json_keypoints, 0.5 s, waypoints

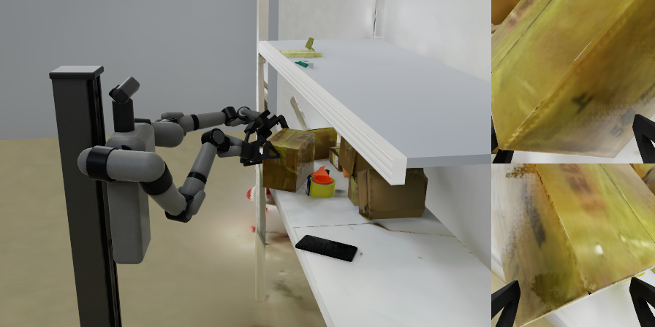R 466 313 121, 78 45 -43, 62 -64 45, 90. L 517 501 127, 66 -59 -47, -74 -41 -53, 90. Base. Camera 427 -1640 814, -2 94 -34, 100 2 0
{"right": {"points": [372.5, 259.0, 173.4, 432.1, 348.0, 96.5, 500.1, 277.9, 146.0]}, "left": {"points": [437.8, 571.0, 183.7, 476.4, 478.1, 98.3, 557.9, 523.5, 156.6]}, "base": [0.0, 0.0, 0.000]}

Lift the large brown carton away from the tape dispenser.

{"right": {"points": [373.5, 260.6, 232.0, 433.7, 348.6, 154.5, 501.1, 278.6, 204.3]}, "left": {"points": [438.0, 571.3, 244.2, 477.9, 478.3, 159.7, 558.3, 523.9, 218.2]}}
